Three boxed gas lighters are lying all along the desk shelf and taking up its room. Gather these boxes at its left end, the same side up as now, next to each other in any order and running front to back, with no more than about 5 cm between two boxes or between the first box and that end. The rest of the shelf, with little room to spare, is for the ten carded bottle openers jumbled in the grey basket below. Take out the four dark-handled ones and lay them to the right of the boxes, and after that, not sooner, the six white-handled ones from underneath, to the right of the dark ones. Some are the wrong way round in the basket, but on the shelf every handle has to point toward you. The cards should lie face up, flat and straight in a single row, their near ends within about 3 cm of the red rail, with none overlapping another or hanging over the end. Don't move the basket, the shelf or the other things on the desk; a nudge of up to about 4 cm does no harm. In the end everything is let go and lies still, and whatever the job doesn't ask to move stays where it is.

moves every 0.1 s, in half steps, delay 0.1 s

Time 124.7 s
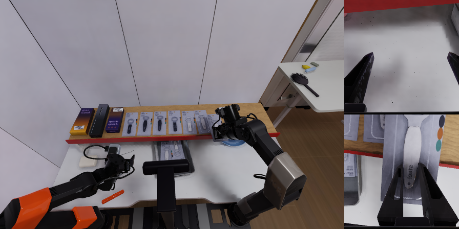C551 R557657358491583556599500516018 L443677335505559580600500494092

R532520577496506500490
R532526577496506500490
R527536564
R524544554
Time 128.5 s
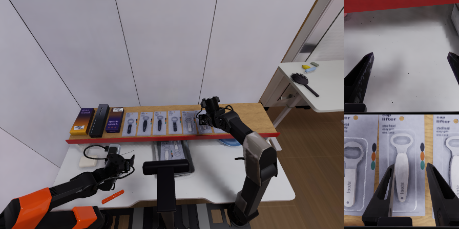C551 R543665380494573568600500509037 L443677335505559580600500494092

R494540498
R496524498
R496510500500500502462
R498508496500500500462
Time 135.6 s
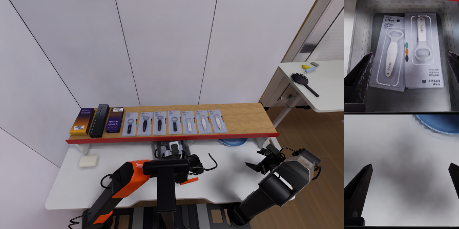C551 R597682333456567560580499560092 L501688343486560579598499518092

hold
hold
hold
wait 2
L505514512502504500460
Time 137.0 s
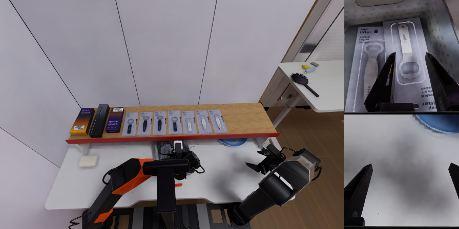C551 R597682333456567560580500559092 L508698355500553585600499501036

L497550516
L497540508
L496528504
L496512504500502500464
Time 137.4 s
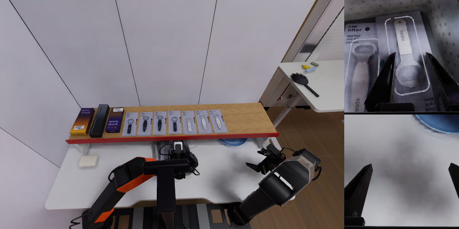C551 R597682333456567560580500559092 L508706356500553585600499501036

L496506504500502500464
L496504502500500502478
L496504502498500502483
L496504502498500502483
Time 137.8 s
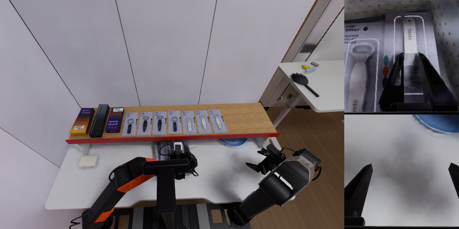C551 R597682333456567560580500559092 L508705357501552585600498500018

L496504502500500502483
L496478502
L496454502
L498418502
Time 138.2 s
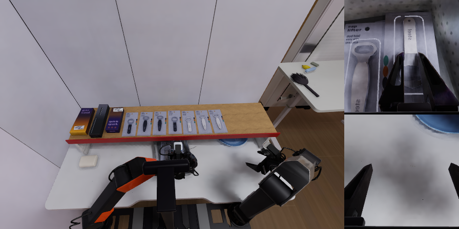C551 R597682333456567560580500559092 L507705356500553585600501500018

L506388504502500494490
L508414503503500492490
L506456502502500494490
L502492500
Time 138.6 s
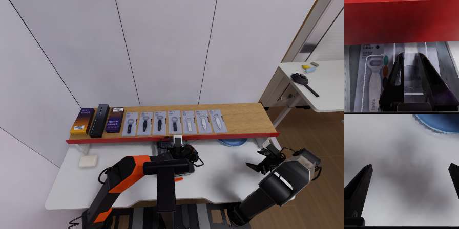C551 R597682333456567560580500559092 L507690357500553585600499500018

hold
L504496498
L502494498
L502496500
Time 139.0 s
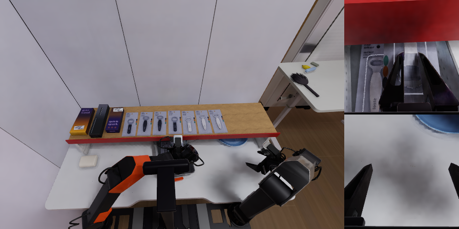C551 R597682333456567560580500559092 L507690357500554584600501500018

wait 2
L523490486502510498490
L544482473502522498490
L561482463500530498490
L565484461500532500490
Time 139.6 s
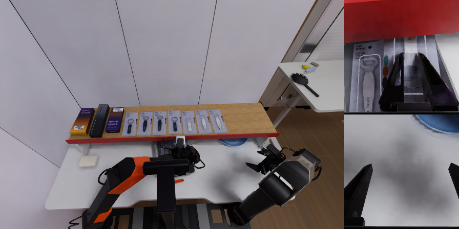C551 R597682333456567560580500559092 L512689354508553584600500491018

L565490463500534500490
L567494463500534498490
L567498463500532498490
L567500463500532500490
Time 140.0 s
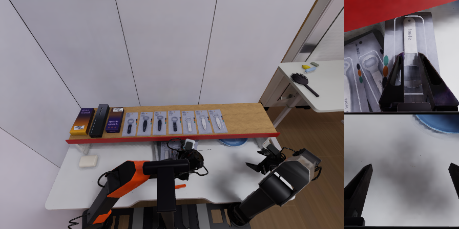C551 R597682333456567560580500559092 L525687347527553580595499468018

L567504463500534502490
L567500465500534500490
L567498465500534500490
L569500465500534500490
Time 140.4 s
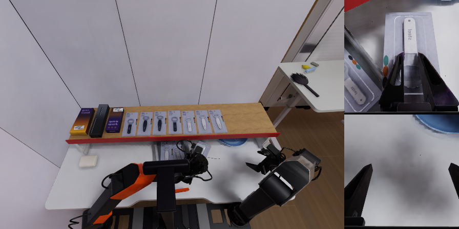C551 R597682333456567560580500559092 L538687340545554571585500447018

L567504463500536498490
L565508463500536498490
L557520464500536500490
L555530464502538498490
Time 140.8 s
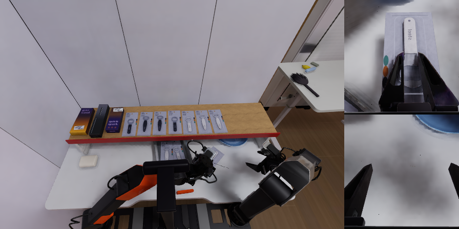C551 R597682333456567560580500559092 L551689333561555557568499427018

L545544463502538498490
L537554463502538500490
L531560462500532502490
L531558464500528500490
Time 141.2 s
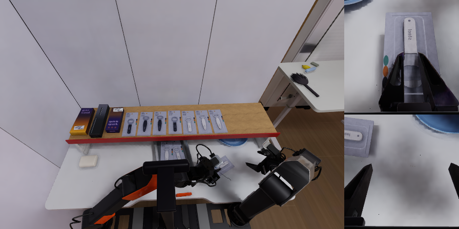C551 R597682333456567560580500559092 L560696325575553539546499411018

L524554472502520500490
L518554479502512502490
L509542487500508502490
L505528490
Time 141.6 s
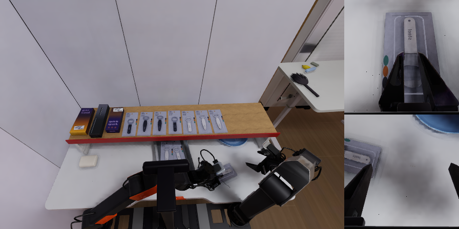C551 R597682333456567560580500559092 L565707320579554529534499406018

L500514496500502500515
L498508498500500500515
L500506498500500500512
L500506498
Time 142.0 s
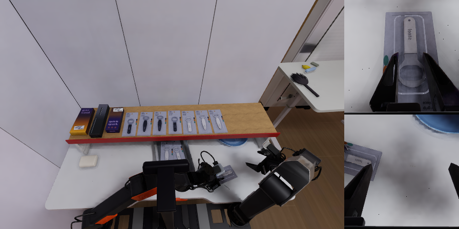C551 R597682333456567560580500559092 L565708320580553529534499406030

L500506498
L500504498
L500504498
L494490498
L490476495
L481450492
L477426490
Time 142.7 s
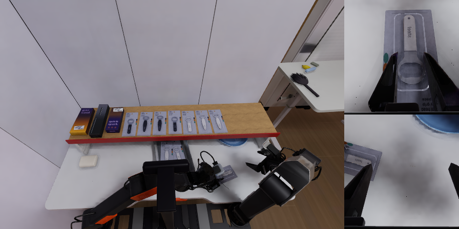C551 R597682333456567560580500559092 L563706319579554528534499406031

L487440493
L496468498
hold
L498504500
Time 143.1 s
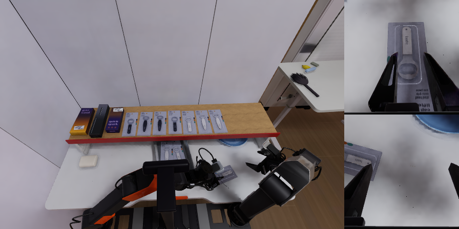C551 R597682333456567560580500559092 L562698319581552528534499406031

hold
hold
hold
hold
R494502498502492500500 L475488510500494502540
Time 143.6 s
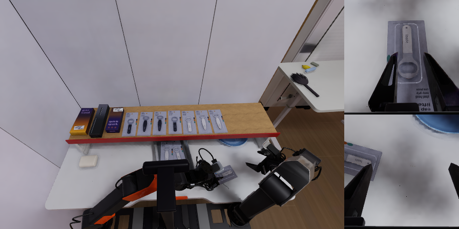C551 R597682333456567560580500559092 L561698318580552528534499406031

R488506495502486500500 L452480520500490502540
R485508493500484502500 L438468525500486502540
R483510493500484502500 L433464529500482500528
R483510493500484504500 L432466525500480500516
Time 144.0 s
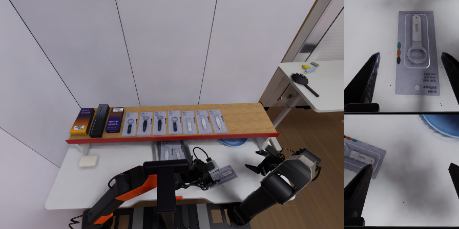C551 R595683332452567557575498566092 L553696321577555533540500408082

R481510492500482504500 L432470521500482500505
R481510492498482504500 L430472517500482500500
R481510492498482502500 L428472516498480500500
R481510492498482502500 L429476514498480500500
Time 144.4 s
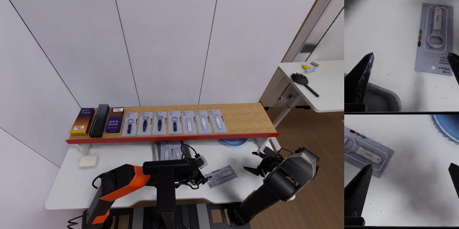C551 R592684331445566551567498575092 L540691324571556543551500414092

R481510492500482502500 L427476514500478498500
R481512490500482504500 L425482512500478500500
R481512490498482504500 L425484508500480500500
R479512490498482504500 L427484508500480500500
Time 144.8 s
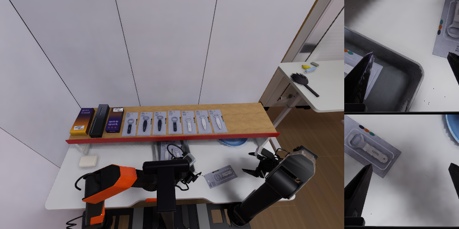C551 R589686329439566545557497582092 L526688326564556552563500422092

R479510490498480504500 L425486510498478500500
R479510490498480504500 L425486510498478500500
R481512490498482504500 L425486510500480500500
R481512490498482502500 L425486508500480500500
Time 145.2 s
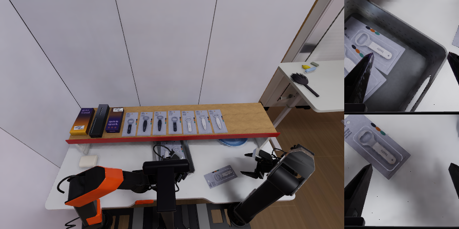C551 R586688328433565537546497589092 L512685328556556561574500433092

R479510490498482502500 L425488508500480500500
R477510490498482504500 L425488508500480500500
R477510490498480504500 L425488510498478500500
R479512488498480504500 L425488508498478500500
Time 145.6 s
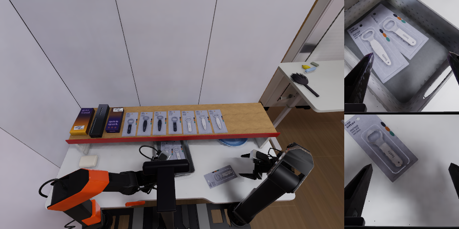C551 R582690326429565527534498594092 L496683329545557569584500445092

R479512488498480502500 L425488508500480498500
R479510488498482502500 L425488508500480498500
R479510490500482502500 L423490510498478500500
R481510490498482504500 L423488510498478500500
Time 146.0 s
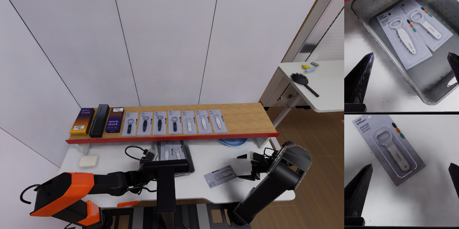C551 R579691324426564519523497597092 L481682331535558574590500457092

R481510490498480504500 L425488508500478500500
R479510488498480502500 L425488508500478498500
R479510488498480502500 L425488508500480498500
R479510488498480502500 L423488510500478500500
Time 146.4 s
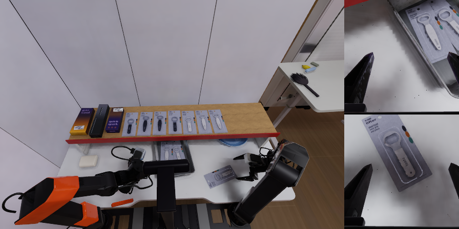C551 R576693323424564510512498599092 L469680332525558577595500469092

R481512490498482502500 L423488508498478500500
R487508493498488502500 L454492504498486498500
R489506493498488502500 L457492505500488498500
R489506493500488502500 L455494506500488500500
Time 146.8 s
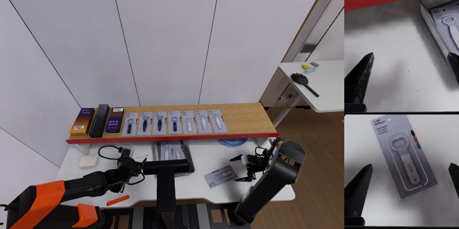C551 R574694321422563503502499600092 L457678333516559579598500480092

R489508493500488502500 L451494506500486500500
R491506493498492502500 L470494504500490498500
R492504495498492500500 L476496502500494500500
R492504495500492500500 L476498502500494500500
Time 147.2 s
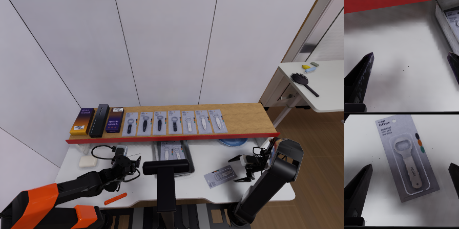C551 R572695321422562498496499600092 L450677334511559580599500487092

R492504495500494500500 L476496502500492498500
R494504496500494500500 L480496502500494498500
R494504496 L482496503500494500500
R494504498498496500500 L482498503
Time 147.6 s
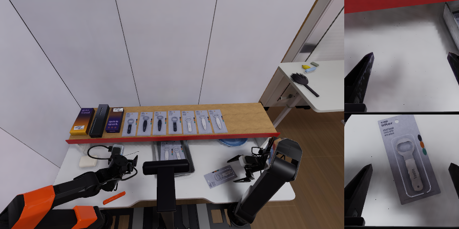C551 R571695320422562495493499600092 L446677334507559581600500491092

R494504498498494500500 L482498503500496500500
R494504496 L484496501500496498500
R496504498 L490496501
L496498500
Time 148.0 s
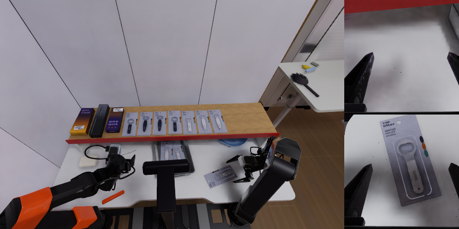C551 R571696320422562493491499600092 L444677335505559581600500494092

hold
hold
hold
hold
hold
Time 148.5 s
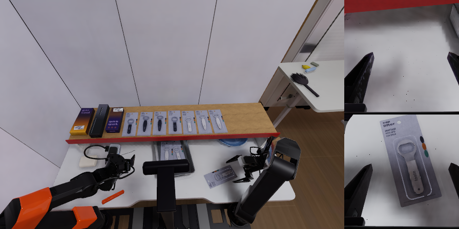C551 R570696320422562493490499599092 L443677335505559581600499494092

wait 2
R492514499502488494460
R482528501503474488460
R474536502503466484460
R472536504503464484475
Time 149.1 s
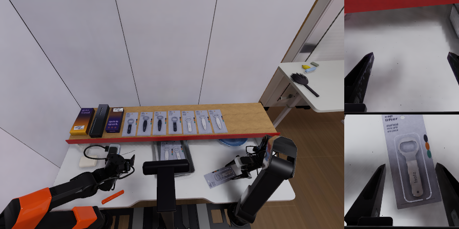C551 R569700320427567486480499598053 L443677335505559581600499494092

R478538500503474488487
R486542499502484494500
R492532497500494498500
R496522498
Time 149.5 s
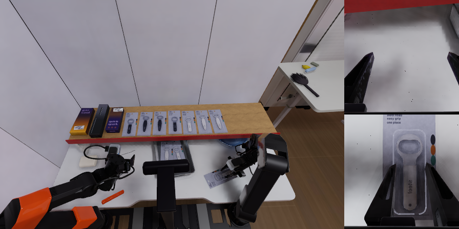C551 R565708321435573477465498594034 L443677335505559581600499494092

R498510498498500500466
R502510500500498500466
R504510504502498498480
R504508504500498498483
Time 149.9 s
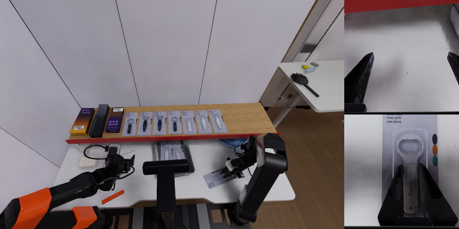C551 R564708320434571476466499594017 L443677335505559581600499494092

R504508504500498498483
R504508504502498498483
R506492504
R506476504
R504452502
R502434504
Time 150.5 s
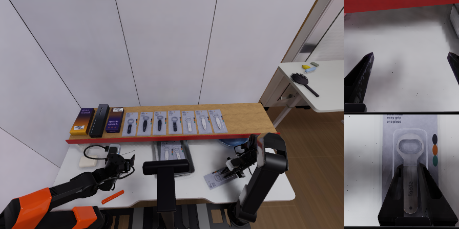C551 R565706319435571474464501593017 L443677335505559581600499494092

R502456506
R502482506
R502494504
R502496502
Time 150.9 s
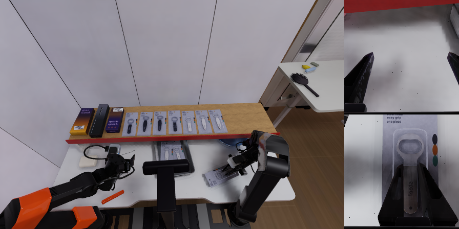C551 R565699320435572475464500593017 L443677335505559581600499494092

R502496502
R502496502
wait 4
R495478508500516500490
R491458513498532500490
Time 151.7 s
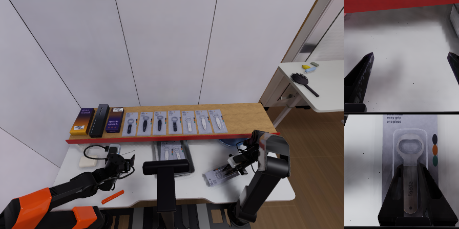C551 R565699320434572476466500594017 L443677335505559581600499494092

R491444517502538500490
R491440517504538500490
R492438519506538500490
R493438517506538500490
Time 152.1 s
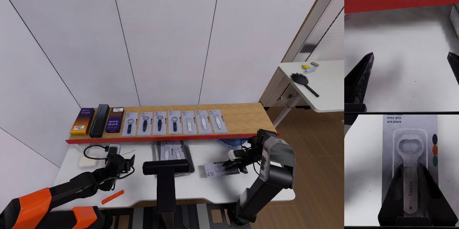C551 R563689324430571493492502600017 L443677335505559581600499494092

R494438520506538500490
R495436518506538500490
R498432520506540500490
R502430520506538500490
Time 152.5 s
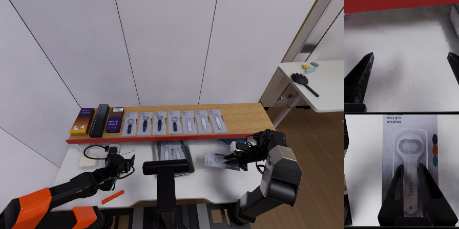C551 R562677328430570513520502598017 L443677335505559581600499494092

R508430525508538499490
R512432529508538499490
R517440537508538499490
R520450548506538498490
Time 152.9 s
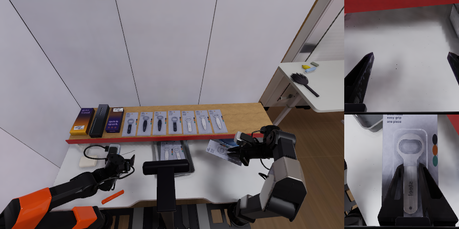C551 R564664333436569533547502588018 L443677335505559581600499494092

R524466556504538496490
R523478560504536496490
R519486562504534496490
R519490564502534498490
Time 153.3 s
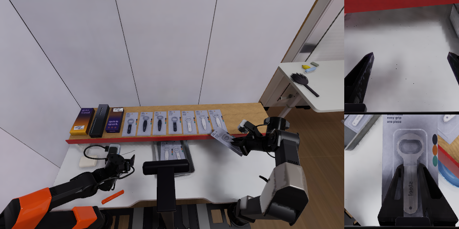C551 R570658345452570552574501568018 L443677335505559581600499494092

R519494566502534498490
R521498568500534498490
R518502570500534498490
R518504572498534500490
